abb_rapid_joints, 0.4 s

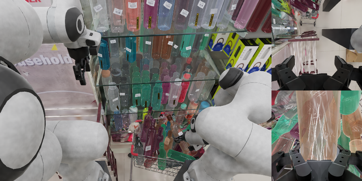R joints -36 90 14 -99 146 152 -83, 384 -284 -381, 48 24 -84, -53 85 -6, 63. L joints 0 -39 0 -155 0 112 46, 316 252 280, -7 -1 -100, -100 0 7, 85. Camera -215 48 768, 68 -1 -74, -1 -100 0
T_ROB_R: MoveAbsJ [-36.0,89.7,13.7,-99.4,146.1,151.6,-83.1], vmax, fine, tool0;
T_ROB_R: g_MoveTo 63.5;
T_ROB_L: MoveAbsJ [0.5,-39.4,0.4,-154.7,-0.4,111.5,46.1], vmax, fine, tool0;
T_ROB_L: g_MoveTo 85.0;

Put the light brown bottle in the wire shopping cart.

T_ROB_R: MoveAbsJ [-35.7,90.8,13.7,-99.0,146.3,151.9,-83.1], vmax, fine, tool0;
T_ROB_R: g_MoveTo 24.0;
